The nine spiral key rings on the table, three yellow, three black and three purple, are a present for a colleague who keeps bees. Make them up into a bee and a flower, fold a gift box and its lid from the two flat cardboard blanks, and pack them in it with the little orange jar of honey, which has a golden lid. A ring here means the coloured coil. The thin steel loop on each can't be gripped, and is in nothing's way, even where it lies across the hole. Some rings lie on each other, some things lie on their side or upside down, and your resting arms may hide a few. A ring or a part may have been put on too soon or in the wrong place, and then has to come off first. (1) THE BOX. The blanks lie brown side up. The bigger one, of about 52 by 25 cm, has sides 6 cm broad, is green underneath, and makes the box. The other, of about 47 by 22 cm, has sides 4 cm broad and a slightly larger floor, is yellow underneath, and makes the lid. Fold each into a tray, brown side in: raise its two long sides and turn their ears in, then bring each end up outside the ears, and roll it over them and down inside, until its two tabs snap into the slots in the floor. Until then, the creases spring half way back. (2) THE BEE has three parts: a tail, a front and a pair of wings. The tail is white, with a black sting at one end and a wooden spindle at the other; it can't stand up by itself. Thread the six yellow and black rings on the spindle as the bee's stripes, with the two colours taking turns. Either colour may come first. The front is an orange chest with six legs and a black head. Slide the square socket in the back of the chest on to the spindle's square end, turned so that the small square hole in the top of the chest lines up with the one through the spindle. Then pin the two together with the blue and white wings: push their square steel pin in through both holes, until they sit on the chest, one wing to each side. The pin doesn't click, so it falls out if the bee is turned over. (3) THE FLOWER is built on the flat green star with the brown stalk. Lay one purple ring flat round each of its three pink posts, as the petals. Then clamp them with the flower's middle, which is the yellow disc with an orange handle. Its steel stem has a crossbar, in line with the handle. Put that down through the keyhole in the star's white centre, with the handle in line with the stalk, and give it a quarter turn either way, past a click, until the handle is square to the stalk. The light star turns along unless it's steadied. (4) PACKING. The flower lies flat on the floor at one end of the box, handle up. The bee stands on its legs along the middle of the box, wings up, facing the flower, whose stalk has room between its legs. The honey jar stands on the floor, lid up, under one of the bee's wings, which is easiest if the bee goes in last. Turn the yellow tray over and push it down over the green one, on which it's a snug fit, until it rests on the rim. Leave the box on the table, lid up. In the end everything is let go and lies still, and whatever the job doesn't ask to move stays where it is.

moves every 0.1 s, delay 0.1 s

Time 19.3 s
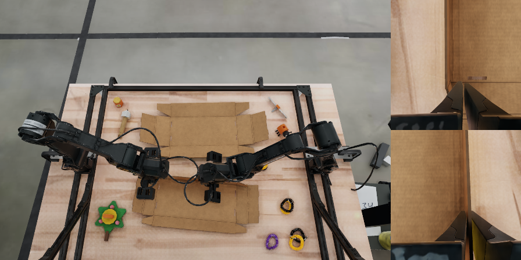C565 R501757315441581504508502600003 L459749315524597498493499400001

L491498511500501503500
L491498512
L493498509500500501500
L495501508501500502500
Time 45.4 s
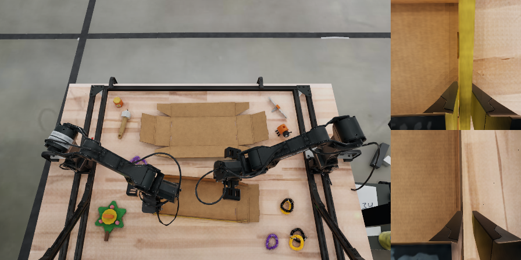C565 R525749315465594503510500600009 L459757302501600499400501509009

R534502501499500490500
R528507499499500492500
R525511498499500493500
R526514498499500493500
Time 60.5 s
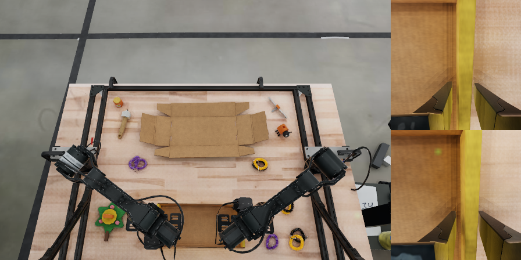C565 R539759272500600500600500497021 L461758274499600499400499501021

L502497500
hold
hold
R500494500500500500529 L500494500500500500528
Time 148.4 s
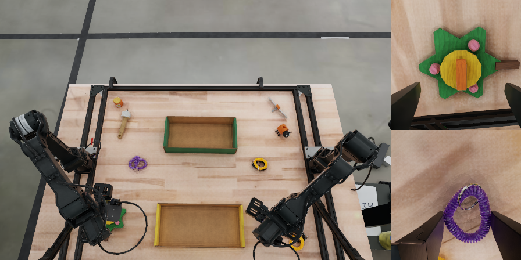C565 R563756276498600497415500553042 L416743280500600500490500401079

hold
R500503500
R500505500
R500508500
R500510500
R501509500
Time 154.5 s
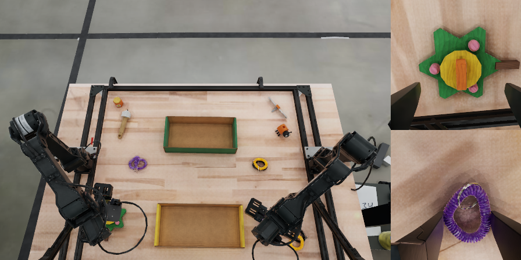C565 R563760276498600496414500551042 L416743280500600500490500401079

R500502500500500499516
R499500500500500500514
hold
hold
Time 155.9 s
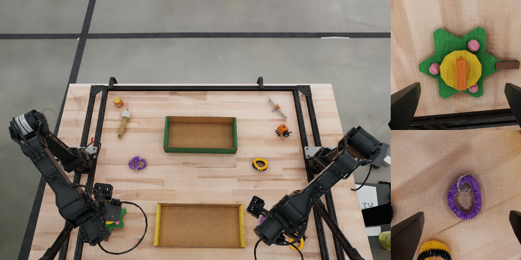C565 R563750276498600496414501551080 L416743280500600500490500401079

hold
hold
R500506500501500499485
R499512499502501498485
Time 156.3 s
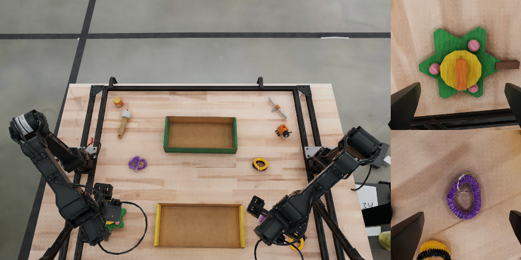C565 R563751276498600497414500551075 L416743280500600500490500401079

R499515499503501498475
R498514498503501498483
R498513499501501499490
R499512499
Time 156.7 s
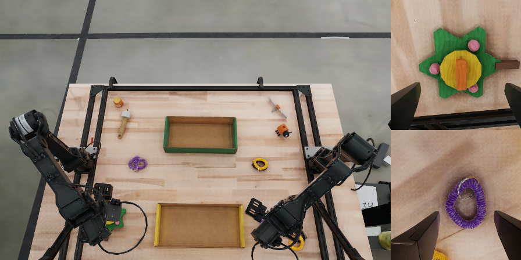C565 R562757276501600500414501552050 L416743280500600500490500401079

R500513500
R500513500
R501508500500500500460
R500502499500500500460
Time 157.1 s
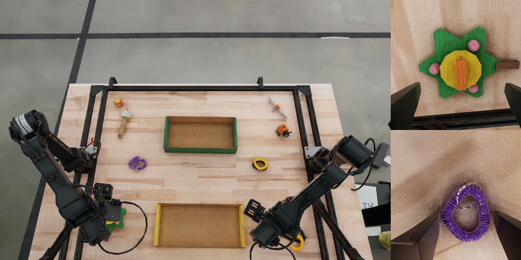C565 R562761276501600500415501552043 L416743280500600500490500401079

R500500500500500500460
R500499500500500500460
R500500500500500500460
R500494500
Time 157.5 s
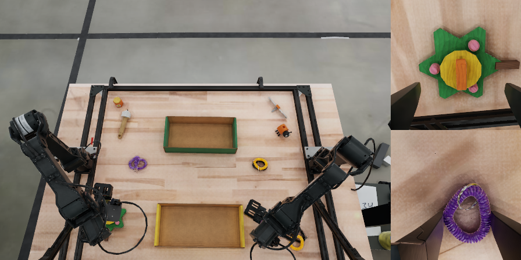C565 R562761276501600500415501552043 L416743280500600500490500401079

R500488501
R500482500
R499479499
R499487499
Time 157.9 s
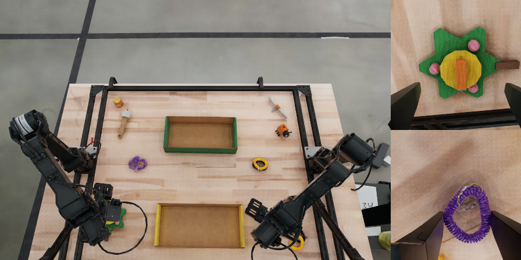C565 R563755276501600500415501552043 L416743280500600500490500401079

R499495500
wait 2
R500502499
R500504499500500502490
R500505499499499503490
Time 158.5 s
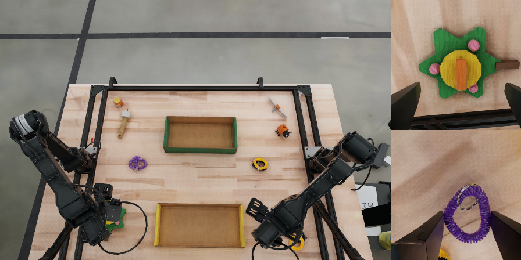C565 R563755276500600500414501552042 L416743280500600500490500401079

R499505500499499503490
R499502500
hold
hold
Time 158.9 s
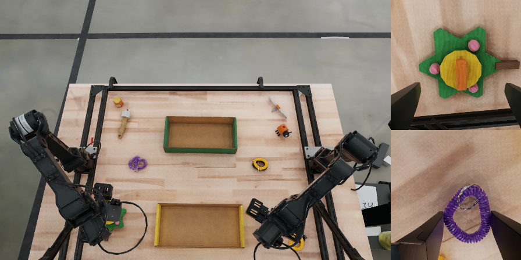C565 R563756276498600499414499551042 L416743280500600500490500401079

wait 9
R500503500
R500506499
R500508500
R500509500
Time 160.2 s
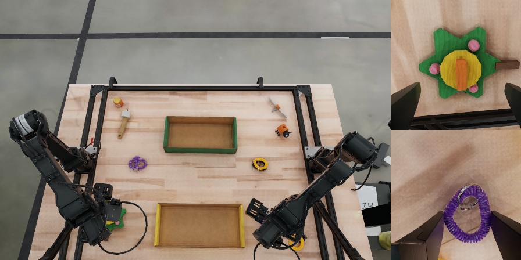C565 R562757275498600499414499551042 L416743280500600500490500401079

R501509500
R501509500
R500505501500500500516
R500502501500500500516
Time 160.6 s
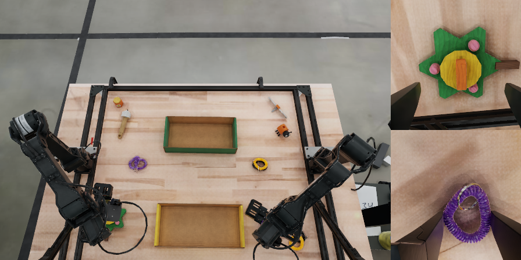C565 R563760275497600498414499551043 L416743280500600500490500401079

R500500500500500500514
hold
hold
hold
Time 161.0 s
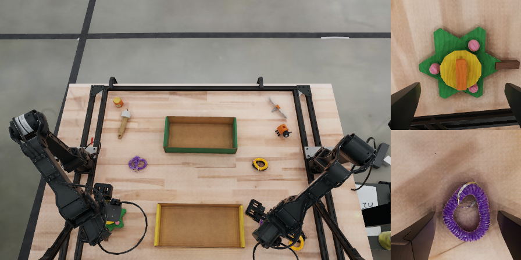C565 R563760276498600499414499551057 L416743280500600500490500401079

hold
R500489500
R501477501
R501473501500500500523
R501475500500500500523
R500485500500500500515
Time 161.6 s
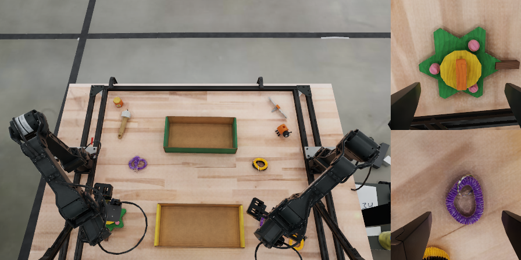C565 R563751276498600499414499551078 L416743280500600500490500401079

R500495500
hold
hold
R500503500497501501495
R500506501494501503495
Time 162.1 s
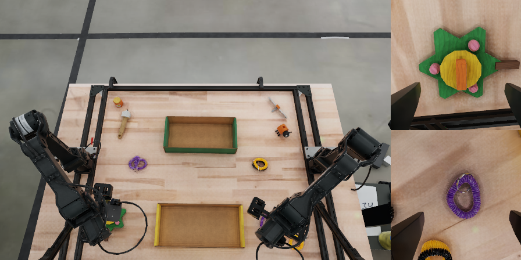C565 R563750276497600498414499551078 L416743280500600500490500401079

R501508501493500503491
R501508501492500503494
R501507501492500504491
R501507501492500504494
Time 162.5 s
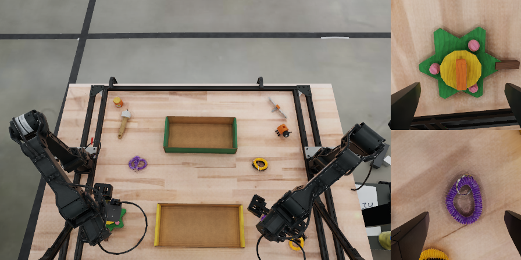C565 R563753277492599487415500552068 L416743280500600500490500401079

R500507501492500504491
R500508502492500503494
R500510500496501502500
R499511498
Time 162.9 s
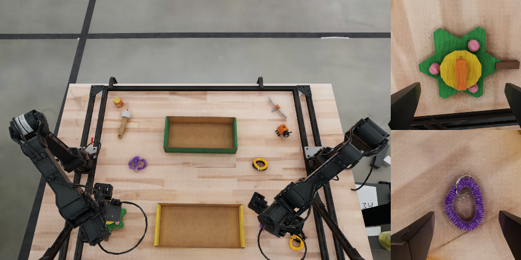C565 R563756277488597477415501552059 L416743280500600500490500401079

R499512496
R498512497
R499507498500500500460
R500503500500500500460
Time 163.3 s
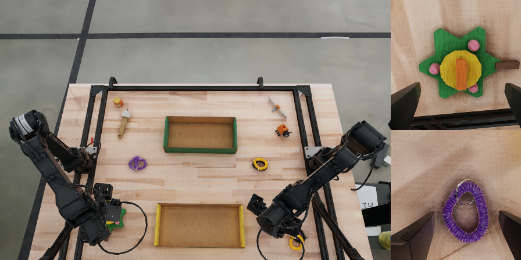C565 R562760276487597478415501552047 L416743280500600500490500401079

R501501501500500500460
R501501501500500499460
R500500500500500499460
R501500500500500500460
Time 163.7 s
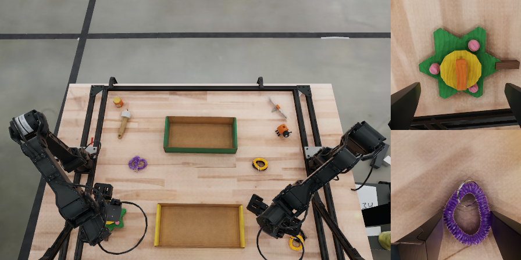C565 R562760276488597478415501553043 L416743280500600500490500401079

R501495501
R501488501
R500474500
R499464499
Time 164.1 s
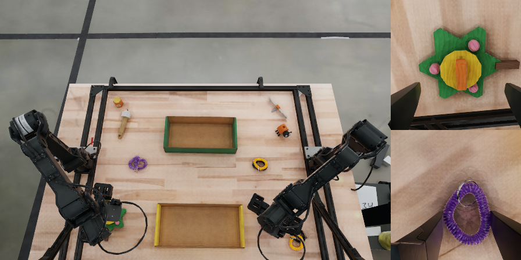C565 R563756276488597478415501552043 L416743280500600500490500401079

R499475499
R500491499
hold
hold
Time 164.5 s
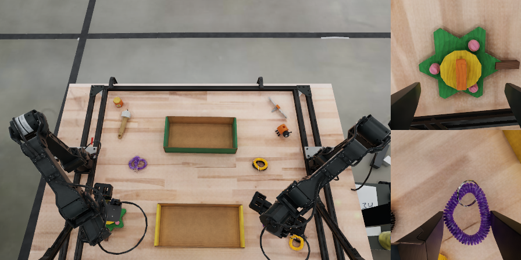C565 R563750276488597478415501553043 L416743280500600500490500401079

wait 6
R496499500
R489497498
R478493496499502500490
R467491495499504501490
R457490497499505501490
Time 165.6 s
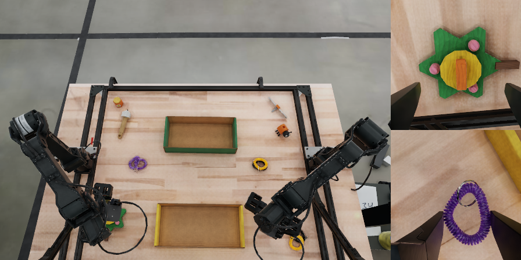C565 R555748274487596477417501555043 L416743280500600500490500401079

R448490499499506501490
R442490502499506501490
R437492506499507502490
R434495513500507501490
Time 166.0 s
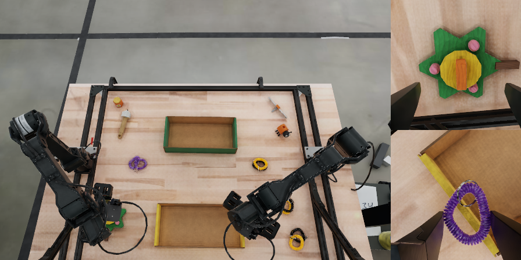C565 R532744275483596478422501562043 L416743280500600500490500401079

R433497519499507501490
R434499525499507502490
R438502529499507502490
R443504533500507502490
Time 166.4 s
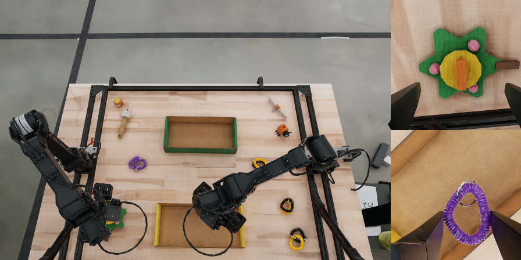C565 R506745283479595479428500570043 L416743280500600500490500401079

R450506535500507502490
R457507536499506502490
R464508534499505501490
R472507528500504501490
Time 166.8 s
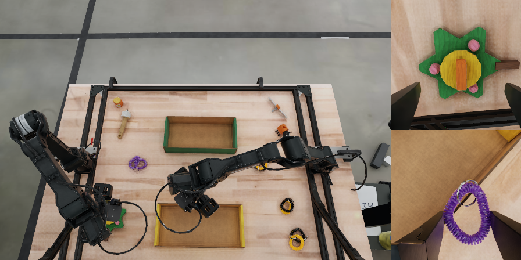C565 R488748297475595480435499576043 L416743280500600500490500401079

R481506521500503501490
R489504513
R496502506
hold
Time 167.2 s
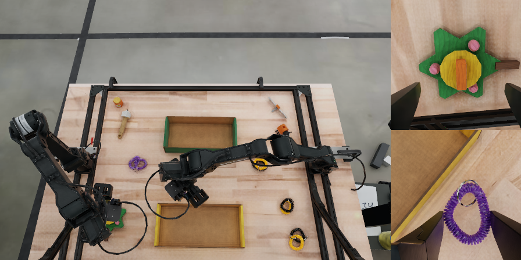C565 R483750303474595480437499578043 L416743280500600500490500401079

hold
hold
hold
hold
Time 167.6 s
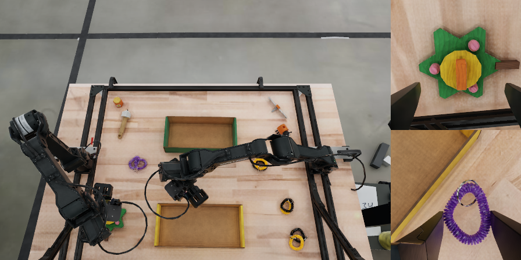C565 R483750303474595480437499577043 L416743280500600500490500401079

R500506500
R499512500
R499522500
R499528500
R500519500
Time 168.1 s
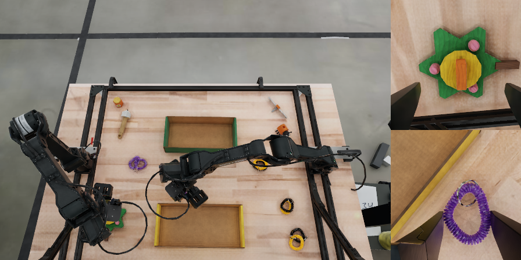C565 R483757303474595480437499577043 L416743280500600500490500401079

R500510500
R500505500
R500504500500500500516
R500502500500501500516
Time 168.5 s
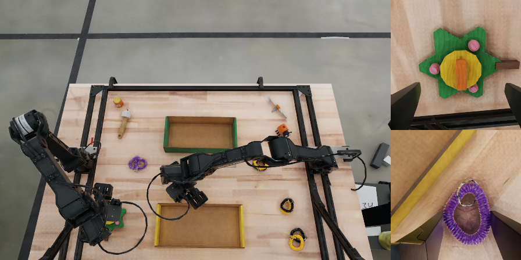C565 R483760303474595480437499577043 L416743280500600500490500401079

R500500500500500500515
hold
hold
hold
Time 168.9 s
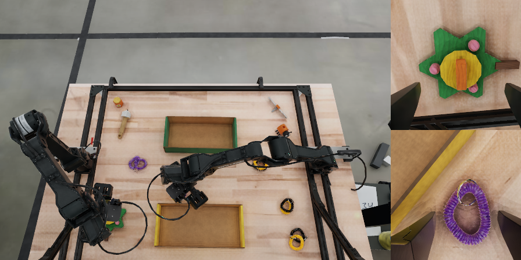C565 R483760303474595480437499577057 L416743280500600500490500401079

hold
R502489502
R506479504
R507475505500500500523
R507476505500500500523
R505487503500500500514
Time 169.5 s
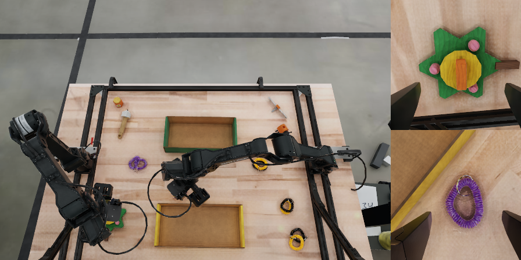C565 R485752305475595480437499578078 L416743280500600500490500401079

R501495501
hold
hold
hold
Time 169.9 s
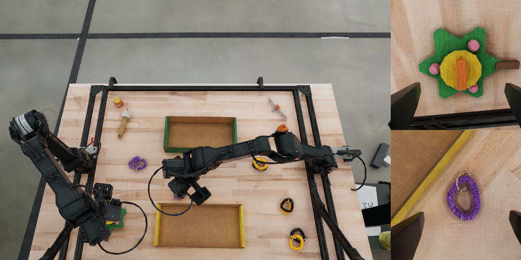C565 R485750305474595480437499578080 L416743280500600500490500401079

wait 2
L500505500500499500478
L500511500499499499478
L500514500499499498464
L500514500499499498476
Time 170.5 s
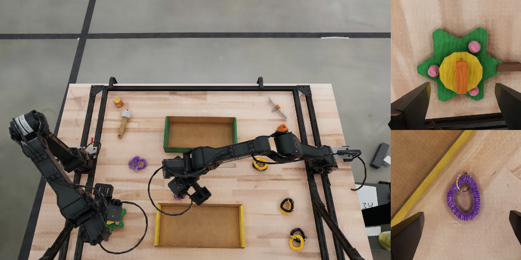C565 R485750305474595480437499578080 L416747280501600499490499400051

L500508500500499499485
L500508501
L501509500
L501508500
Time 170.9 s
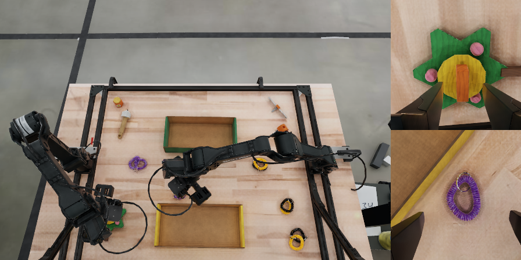C565 R485750305474595480437499578080 L416750280502600499491499400036

L500508500
L500508500
L500508500
L500505500500500500464
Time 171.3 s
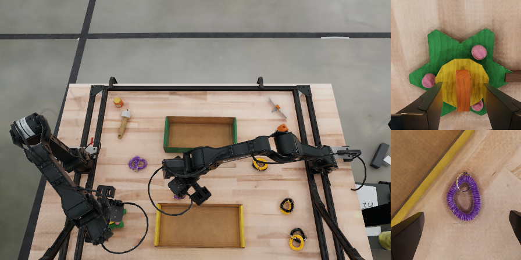C565 R485750305474595480437499578080 L416753280502600498491499400036

L500502500500500500464
L500501500500500500476
L500501500500500500488
L500501501500500500488
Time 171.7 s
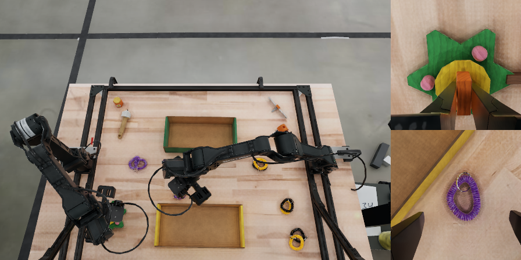C565 R485750305474595480437499578080 L416754280502600498491498400012

L500500501500500500488
L500494500
L500489500
L501490499
L500490500
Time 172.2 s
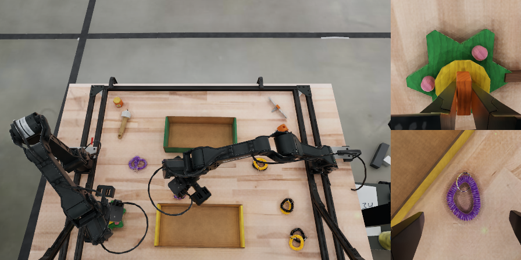C565 R485750305474595480437499578080 L416751281502600499491499400012

L501487499
L501486499
L500492499
L500497499
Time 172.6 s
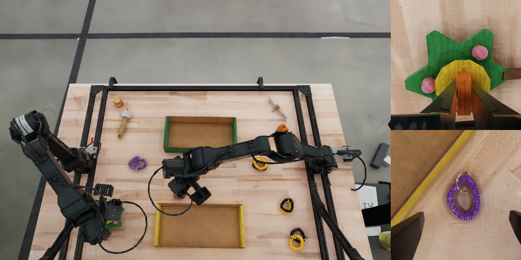C565 R485750305474595480437499578080 L416747281502600499491499400012

hold
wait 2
R504500500 L506497502500503500490
R506499501 L511495505500506500490
R508500501501500499500 L514495506500508499490
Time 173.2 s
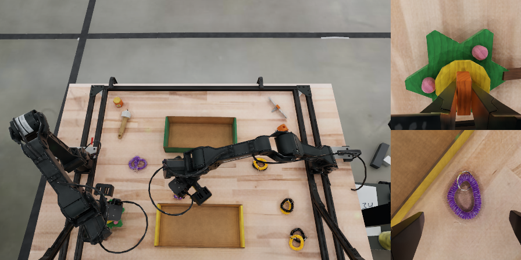C565 R487750305474595480437499578080 L418746281502600498488499401012

R508499501 L513495506500508500490
R508499500 L513495505500507500490
R505500500 L508497503500504500490
R505499500 L508497503500504500490
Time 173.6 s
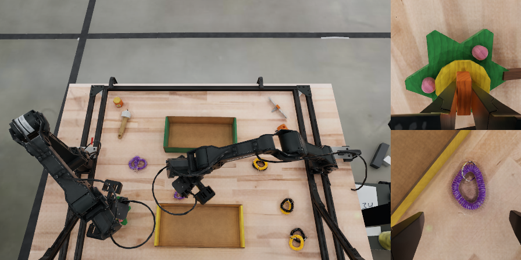C565 R489750306475595481437499578080 L423744283502600498478499402012

R508499501501500499500 L511497505501505500490
R510500501 L514496506501507500490
R509500501 L513496505500507500490
R509500501 L513495506500507499490
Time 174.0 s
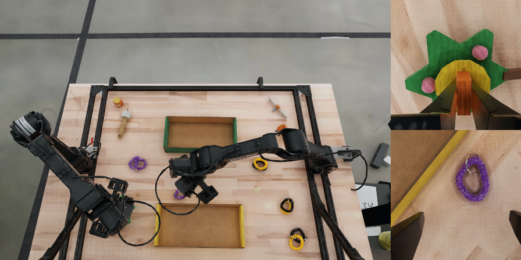C565 R493750306476595482437499578080 L427743285502600498471499404012

R507499501501500500500 L510496505500505500490
R508500501 L511496504500505500490
R510499501501500499500 L512497505500506500490
R512500501 L513497506501507500490
